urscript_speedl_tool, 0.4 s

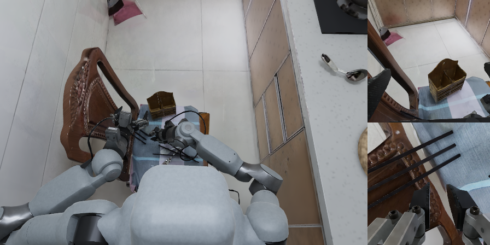R -159 1228 429, -60 78 18, 63 60 -49, 23. L -192 962 458, 16 46 87, 98 1 -18, 100. Camera 1379, 1 92 38, 100 -1 0

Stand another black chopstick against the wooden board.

speedl(in_tool([0.016, 0.049, -0.019, -0.23, 0.04, -1.06]), a=5) # right
rq_move(194) # right
speedl(in_tool([0.000, 0.000, 0.000, 0.00, 0.00, 0.00]), a=5) # left
rq_move(0) # left
